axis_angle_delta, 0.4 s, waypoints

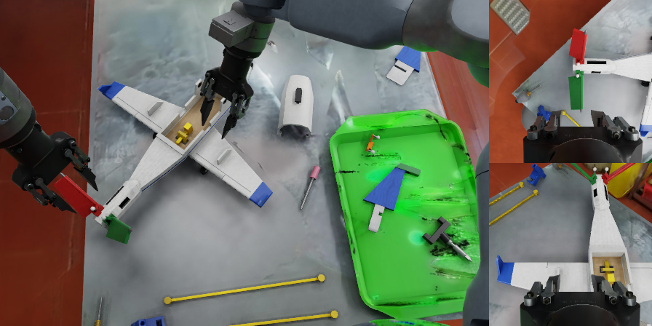R 525 -65 123, -27 44 -85, 86 51 -1, 46. L 421 180 251, -24 -13 -96, 52 -86 -2, 44. Camera 113 41 900, 38 -16 -91, -38 -92 0

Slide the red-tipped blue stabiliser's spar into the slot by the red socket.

right position: 1.1 -11.7 -0.3; rotation: -0.82 -0.57 -0.02 11.5; gripper: 5.2
left position: 0.1 0.2 0.0; rotation: 0.65 -0.59 0.49 0.6; gripper: 4.5
